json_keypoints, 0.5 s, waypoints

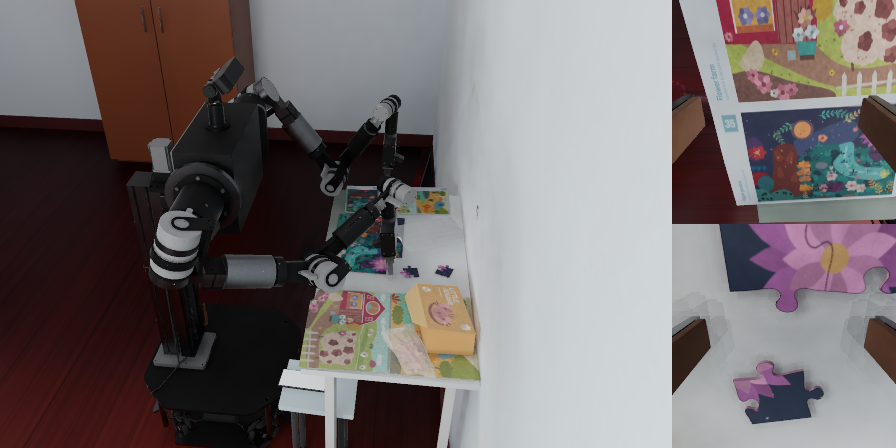R 510 22 28, 10 0 -99, 3 100 0, 74. L 479 468 90, -2 -1 -100, -3 -100 1, 74. Camera 495 -1559 1255, -8 82 -56, 99 10 0
{"right": {"points": [497.4, 21.8, 147.8, 508.8, -24.9, 28.3, 511.1, 69.0, 28.7]}, "left": {"points": [481.3, 468.8, 210.1, 478.0, 420.8, 90.5, 480.5, 514.8, 89.7]}}

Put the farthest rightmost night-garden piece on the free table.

{"right": {"points": [496.6, 22.6, 138.0, 508.6, -14.4, 18.8, 510.5, 58.4, 18.6]}}
